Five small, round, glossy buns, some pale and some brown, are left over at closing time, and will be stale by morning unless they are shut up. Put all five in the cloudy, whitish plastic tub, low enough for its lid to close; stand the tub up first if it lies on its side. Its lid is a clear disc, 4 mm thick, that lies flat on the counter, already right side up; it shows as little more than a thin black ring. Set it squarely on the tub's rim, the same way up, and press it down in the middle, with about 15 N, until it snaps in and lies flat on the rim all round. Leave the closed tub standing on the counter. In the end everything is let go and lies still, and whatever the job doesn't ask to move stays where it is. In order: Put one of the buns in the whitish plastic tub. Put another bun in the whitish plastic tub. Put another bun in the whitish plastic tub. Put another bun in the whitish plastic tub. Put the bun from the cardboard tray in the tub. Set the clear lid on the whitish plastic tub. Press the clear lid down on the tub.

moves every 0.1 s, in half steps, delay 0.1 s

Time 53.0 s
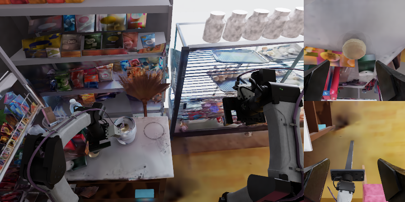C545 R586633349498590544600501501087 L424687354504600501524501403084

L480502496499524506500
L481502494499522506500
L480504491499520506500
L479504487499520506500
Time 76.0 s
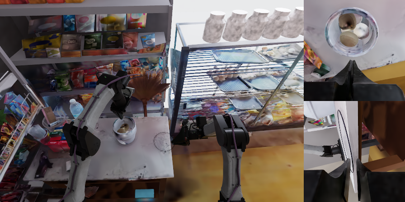C545 R527707369404528508527596496010 L459661380507598521594501466000

L507490535516502494500
L505494530513502495500
R501492498498500499490 L503494528510500496500
R502484496496500498490 L503496523510500496500
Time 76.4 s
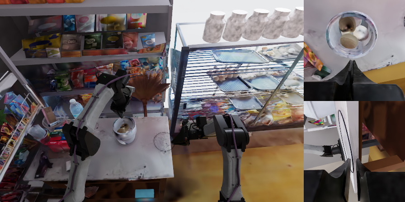C545 R526707369404527508527596496008 L459660382508597524594500465000

R501460498495502496494 L503496514505500498500
R502434501495502496494 L502502505
R486410507497504497494
R472394514500506496494 L499504497
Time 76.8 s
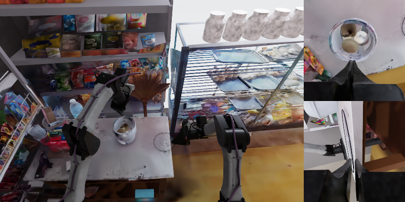C545 R526704369404527507526596494006 L459659384510596528594500465000

R459392520500506496495 L499504497
R446400519500506496500 L499504497
R441404521502506496500 L500502496
R440402524506506496500 L500500496
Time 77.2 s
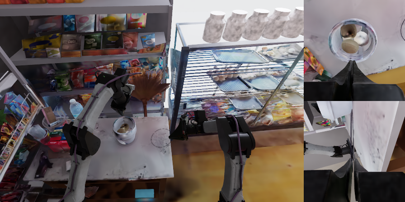C545 R519691370404528507528596490004 L460660385510596527594500465000

R441396527508508497497 L498500495
R438388532512508497497 L498500495
R440382538514508497497 L498502495
R435378540518508499497 L498502495
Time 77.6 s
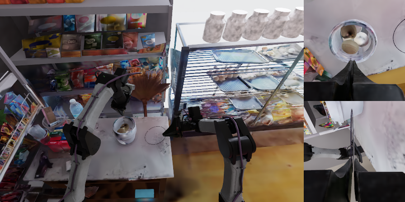C545 R512684370405530506529595487004 L460659385510595528594500465000

R434380537517508501497 L498502495
R434384533515510500497 L498502495
R424408535515510500497 L498502495
R415428536517510501497 L498502495
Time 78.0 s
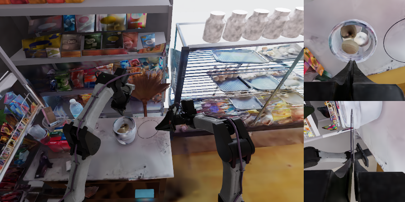C545 R502674373405531507530595488004 L460659385510596528594500465000

R410444538517510501497 L500502496
R406464543516510503497
R409482546513510501497
R419494546511512500497
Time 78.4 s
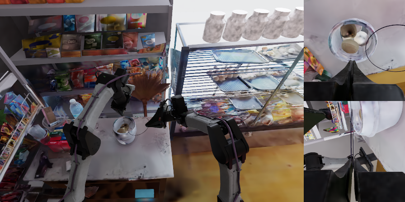C545 R488670374405532508531595491004 L460660385510596527594500465000

R434490542511512500497
R444480539514510504497 L500496500
R450472540516510504497 L500496500
R453474539516510504497 L500496500
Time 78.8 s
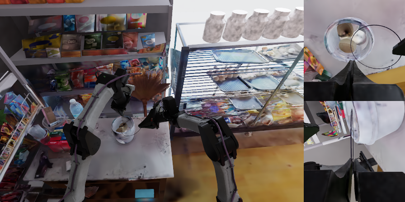C545 R479674376406533508532594488004 L459660384510596526594500465000

R457474534516510503497 L502496501
R462474534516508503497 L501496503
R463476530516508503497 L501496503
R465478531514508504497 L501496503
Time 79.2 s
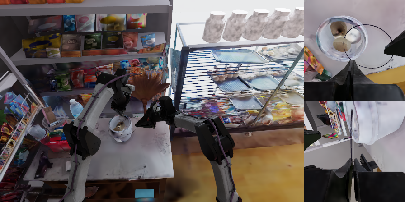C545 R475674377406533509532594489004 L459660384509596526594500465000

R466480529514508504497 L501496503
R466482529514508504497 L501496503
R471480527514508502497 L501496503
R476480525513508501497
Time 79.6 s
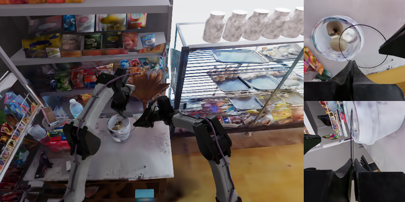C545 R472674378406533510532594489004 L459660384510596527594500465000

R482480523513508501497
R482480523512506503497
R484480523512506503497 L500504500
R482480523512506503497 L500504500
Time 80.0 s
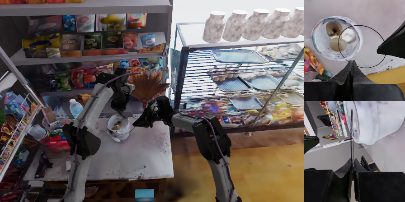C545 R472674378406533510532594490004 L459659385510596527594500465000

R485480520510506502497 L500504500
R491482516510506502497 L500506500
R497486512507504503497 L500506500
R499490506 L500506500
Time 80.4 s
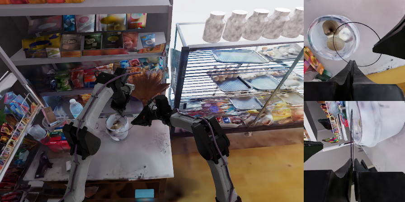C545 R470673381406532515532595493004 L459659385510596527594500465000

R500492500 L500506500
R501494498 L500506500
R502496496 L501506498
R502498496 L499504497
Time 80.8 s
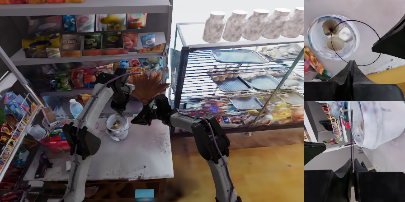C545 R470672382406531515531595494004 L459659384510596527594500465000

R502498496
R502498496
R502498496
R502498496
R502498496
R502498496
R502498496
R490488504504498517497
R477476512508498532497
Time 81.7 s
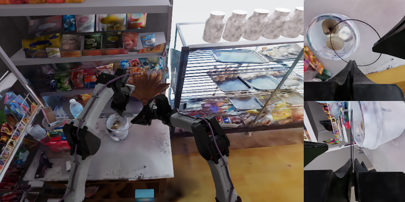C545 R469671382406530516529595494004 L459660384509596526594500465000

R459488520508498536497
R448516521503498534497
R441534516499498523497 L480512517504494500500
R437526515499498517497 L458526532505488498500
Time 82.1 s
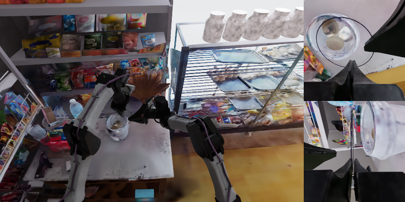C545 R463673386402515516514599496004 L459661384509596525594500465000

R451504512503500512497 L453522539508486497500
R469498511507502509497 L447510549518484494500
R486516512505504504497 L448506552520484493500
R493526510 L463502541518488494500
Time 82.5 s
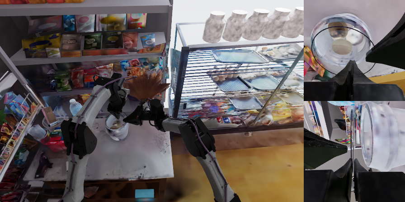C545 R458673386401510514509600498004 L451670387506597522596500473000

R493534510 L478508536519492495500
R494534508 L493520527517496496500
R494526508 L500520515512498497500
R494514508 L499514513510498498500
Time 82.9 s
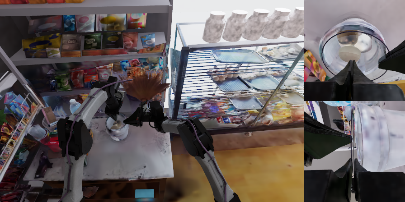C545 R458678386401510514510599497004 L447676389505597524597500477000

R495504507 L500504511510498498500
R495502507 L501504509507500499500
R495502507 L501504509
R495502507 L501504509
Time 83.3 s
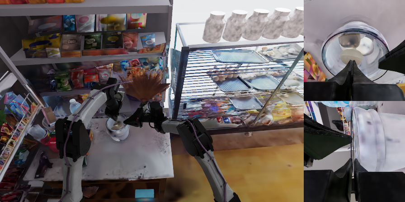C545 R458678386402511514510599496004 L447677389506596526597500477000

R495502507502502501514 L499504508
R496502505502502501507 L499504508
R496502505500502500505 L499502506
R497506501 L499502506
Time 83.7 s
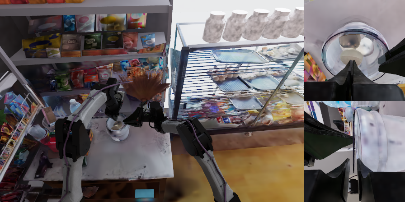C545 R457678387401509514509600498012 L447677390506596527597500477000

R497508501 L499502506
R499508502 L499502506
R501508503 L499502506
R516506498 L499502506
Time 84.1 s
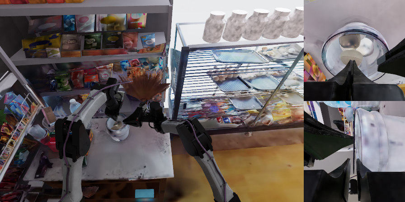C545 R457678387401509514509600499011 L447677390506596527597500477000

R533502494500500500500 L500502504
R550502489 L498502504
R564498484 L498502504
R585486484 L498502504
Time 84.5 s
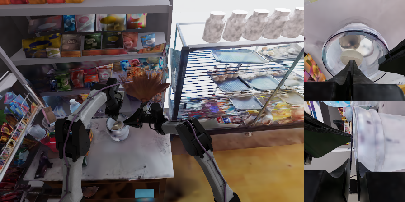C545 R458679386401508515508600499010 L447677390506596528597500477000

R603476483497498497500
R601470482 L499504497
R588458481504494500540 L498508495
R573444477508492501540 L498512495
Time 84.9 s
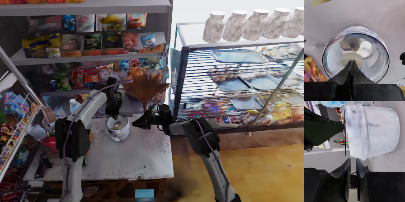C545 R471682386402511518510599493017 L447677391507595530597500477000

R559442473510490502540 L498514495
R553446473510492502538 L498516495
R550454475508492501532 L498516495
R538462477508492501515 L498522495
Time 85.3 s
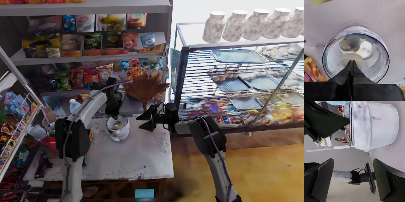C545 R478678385402511518510599494079 L447677391507595530597500477000

R530464480508494501500 L498528495
R523466482508494501500 L500532496
R521464481506494502500 L498536495
R519462482507494503500 L499542493493500501500
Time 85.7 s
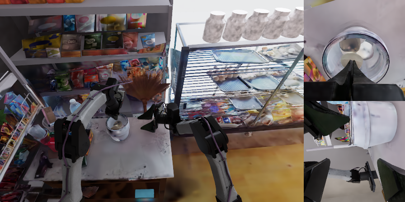C545 R480678384402511517510599494086 L447677391507595531597500477000

R519462482507494503500 L497546492493500501500
R517464486508494501500 L497546492490500502500
R512470492508496501500 L497546492490500502500
R506486496 L497546492490500502500
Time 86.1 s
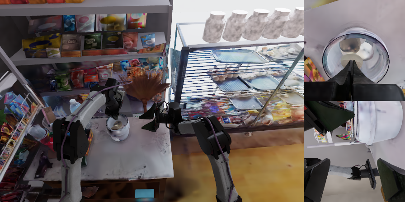C545 R482674383402509516509600497086 L447677391508594532597500477000

R502506496 L497546492488500502500
R499514497494500498500 L497546492488500503500
R500514500494500498500 L497546492488500503500
R499512502 L497546492488500503500
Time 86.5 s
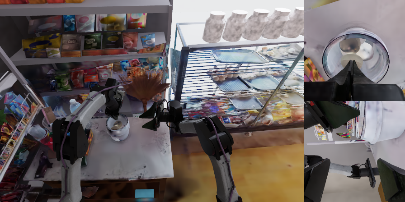C545 R482672382401508515508600499086 L447677391508594533597500477000

R499510502 L497546492488500503500
R499508502 L497546492488500503500
R499508502 L497546492488500503500
R499506502 L498546490488500503500
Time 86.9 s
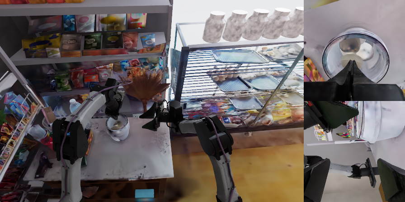C545 R482673382401509515509600498086 L447677391508594533597500477000

R499506502 L497546492488500503500
R499506502 L497546492488500503500
R500500500 L500500500500500500500
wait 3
L503498488492500503500
L504492476483502504500
L508494477486502503500
L510498476490502502500
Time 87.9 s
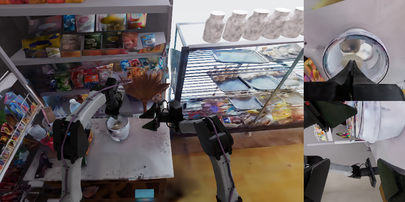C545 R482673382401509514509600497086 L447677392507594532597500477000

L510500476493502501500
L508506477493502501500
L505516474492502503500
L505526474493502501500
L504534471492502503500
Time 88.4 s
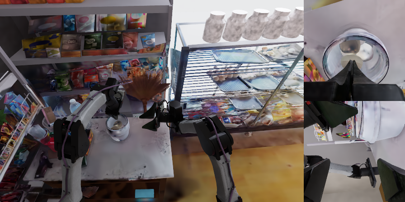C545 R482673382401509514509600497086 L447677392508594533597500477000

L504544469490502502500
L501552466485502504500
L501560461481502505500
L502564460478502506500
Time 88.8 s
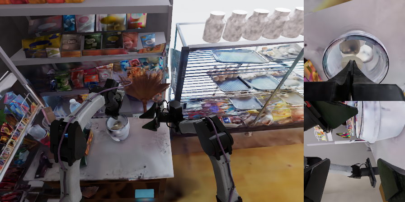C545 R482673382401509514509600497086 L447677392509592537597500477000

L500562459478502506500
L500562459475502507500
L502546464475502507500
L503530467473502506500
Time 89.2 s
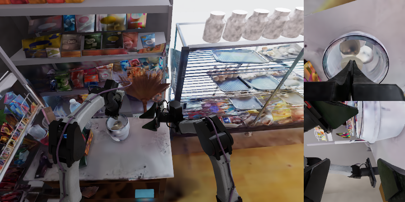C545 R482673382401509514509600497086 L447677392509592539597500477000

L503530468475502507500
L503530468475502507500
L503532467478502506500
L503532467478502506500
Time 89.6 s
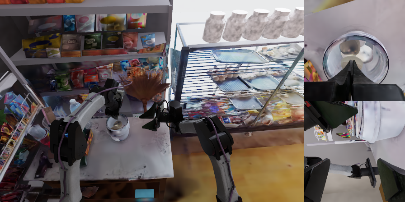C545 R482673382401509514509600497086 L447677392509593537597500477000

L503532467481502505500
L503532467480502507500
L503532468481502505500
L503532467481502505500
L503532467481502505500
L503532467481502505500
L503532467481502505500
L503532467481502505500
L503532467481502505500
L500500500500500500500
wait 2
L504502495
L504498486490502502500
L503494477483502504500
L504494471478502506500
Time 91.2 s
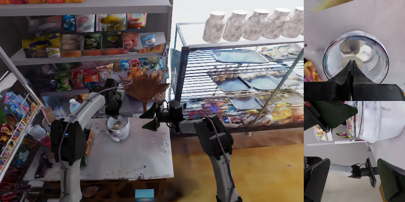C545 R482673382401509514509600497086 L447677392508593535597500477000

L503490467476502505500
L501490466478502506500
L504492471478502506500
L507496475478502506500
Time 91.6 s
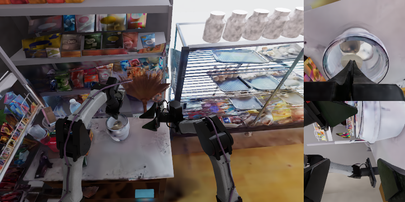C545 R482673382401509514509600497086 L447677392507596529597500477000

L509498480478502506500
L508498477483502504500
L508498477488502503500
L507496475490502502500
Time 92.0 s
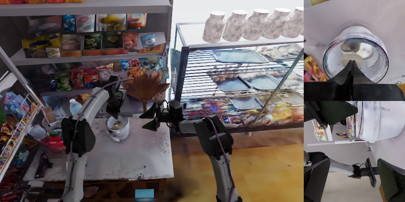C545 R482673382401509514509600497086 L447677393505597524597500477000

L507496475490502502500
L507496475490502502500
L507496475490502502500
L508496477490502502500
L505498483493502501500
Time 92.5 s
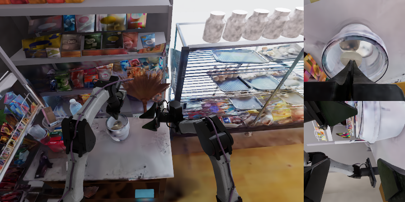C545 R482673382402509514509600497086 L448677391505598522597500476000

L502498490
L499498497
hold
hold
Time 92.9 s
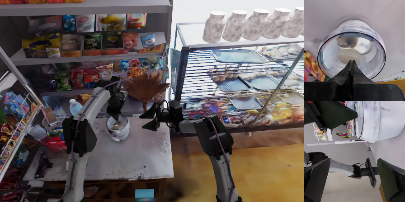C545 R482673382401509514509600497086 L448677390505598519597500476000

hold
L500498504
L501498507
L501498509
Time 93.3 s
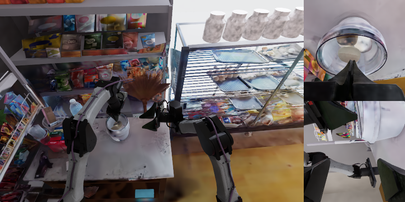C545 R482673382402509514509600497086 L448677389504598517597500476000

L502498510
L500498504
L497498501500498500500
L496502500
L497506501
L496514498497500501500
L496520498495500502500
L495528496492500503500
L494536493490500502500
L493550491485500504500
L493562486482500506500
L493562486482500506500
L493562486482500506500
L493562486482500506500
L493562486482500506500
L493562486482500506500
L495542491488500503500
L495524496493500501500
L495518496495500502500
L496514498497500501500
L496514498
L496516498
L496516498
L496516498
L496516498
L496516498
L496516498
L496516498
L496516498
L496516498
L496516498
L496516498
L494516498
L499508502500500500500
L501500507504500500500
L501504507
L500508504502500501500
L498522499496500500500
L497536497492500503500
L497550492488500503500
L497564492485500504500
L497574488481500505500
L496584485478500506500
L494590482475500507500
L494594482475500507500
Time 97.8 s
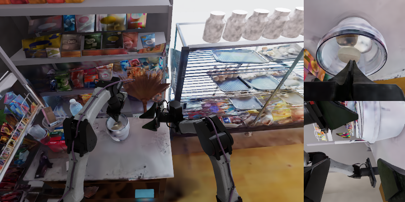C545 R482673382402509514509600497086 L448678389504599516597500476000

L494584482478500506500
L494584482478500506500
L494584482478500506500
L494584482478500506500
L497564488483500504500
L498542495490500502500
L498524499495500502500
L500506504502500501500
L500506504
L500508504
L500508504
L501508503
L501506503
L501508503
L501508503
L501508503
L501508503
L501508503
L501508503
L501508503
L501508503
L502480510515500496500
L504454517529500493500
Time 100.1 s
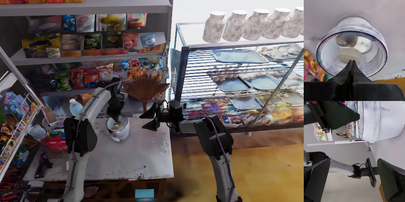C545 R482673382402509514509600497086 L448678389504599516597500476000

L483428488534498493526
L465400465534496493526
L444378448532494492540
L429370446534492493536
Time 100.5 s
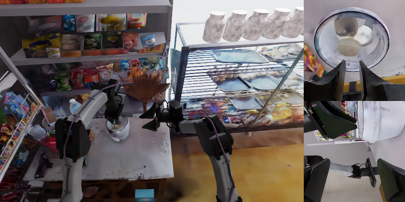C545 R482673382402509514509600497086 L445672381505598521597500477033

L423388446527490494540
L428408443521492496536
L455440463514498497522
L476464475510502498509
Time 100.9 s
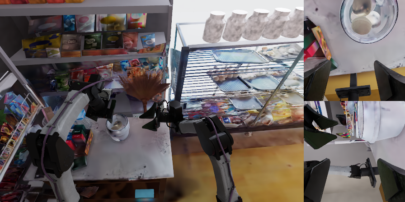C545 R482673382402509514509600497086 L435658374505595532599500484086

L488480486507504499500
L492484488505504498500
L491480490507504499500
L491480490507504499500
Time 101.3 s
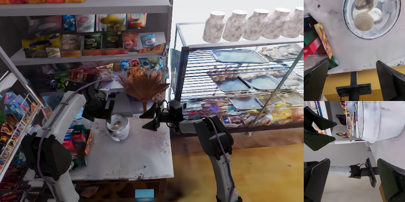C545 R482673382402509514509600497086 L434658372506595531599500483086

L491480492507502499500
L493482497507502499500
L497490501
hold
